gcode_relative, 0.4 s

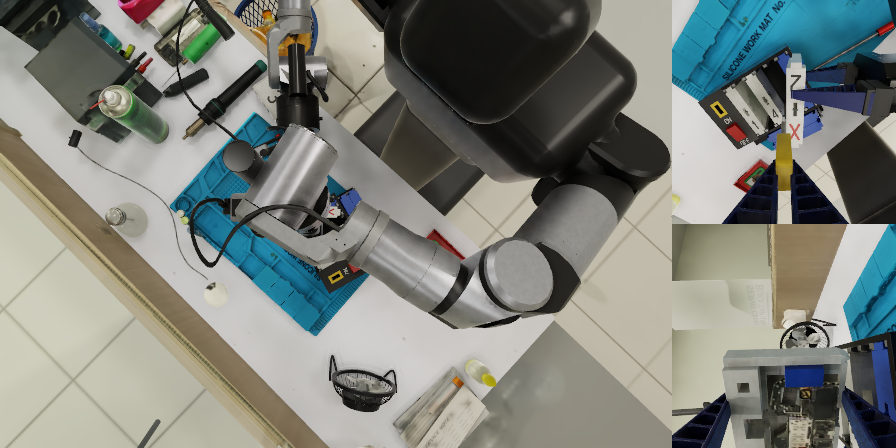R 328 -95 162, 73 68 -8, -5 -6 -100, 80. L 326 -62 300, 0 0 -100, -73 -69 0, 11. Camera 352 21 1051, -6 -5 -100, -69 72 0

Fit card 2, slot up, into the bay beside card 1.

T1 G91 G1 X4.0 Y4.1 Z0.6 A0.8 B-1.0 C0.0 S66.3
T2 G91 G1 X0.0 Y0.0 Z0.0 A0.0 B0.0 C0.0 S0.0
